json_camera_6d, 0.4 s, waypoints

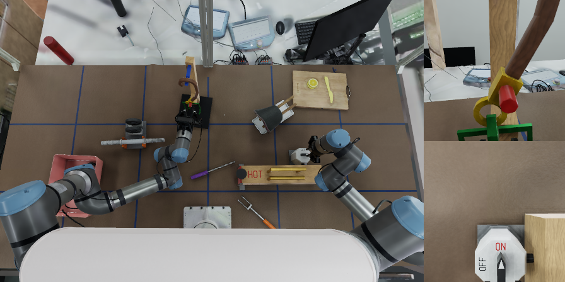R 499 59 1296, -1 23 97, 1 97 -23, 30. L -118 -177 1384, 13 -83 55, 99 13 -3, 31. Camera 1460, 0 -23 -97
{"right": {"position": [0.499, 0.059, 1.296], "rotation": [1.000, -0.004, 0.011, 0.007, 0.973, -0.232], "gripper": 0.030}, "left": {"position": [-0.118, -0.177, 1.384], "rotation": [0.044, -0.549, -0.835, 0.991, 0.129, -0.033], "gripper": 0.031}}

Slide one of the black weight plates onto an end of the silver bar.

{"right": {"position": [0.500, 0.059, 1.296], "rotation": [1.000, -0.004, 0.012, 0.007, 0.973, -0.231], "gripper": 0.030}, "left": {"position": [-0.144, -0.110, 1.344], "rotation": [0.103, -0.577, -0.810, 0.981, 0.195, -0.013], "gripper": 0.030}}
